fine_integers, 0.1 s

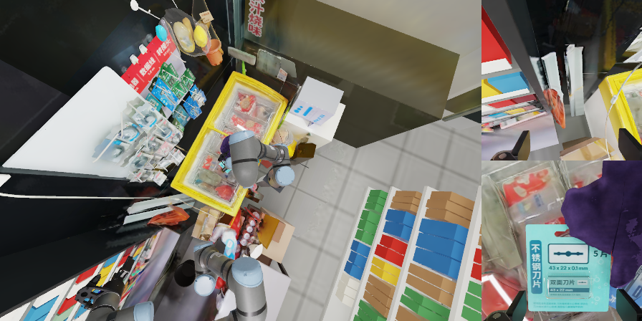R 367 -238 49, 14 2 -99, -14 -99 -4, 88. L 375 442 594, 46 -3 -89, -1 -100 3, 87. Camera 172 -158 1378, 11 -13 -99, -79 -62 0
36721,-23814,4924,-30947,2182,-2194,8760,37491,44246,59372,30234,-15,7403,8712

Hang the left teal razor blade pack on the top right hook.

36549,-23581,3429,-30943,2318,-2196,6960,37491,44247,59372,30234,-15,7403,8712
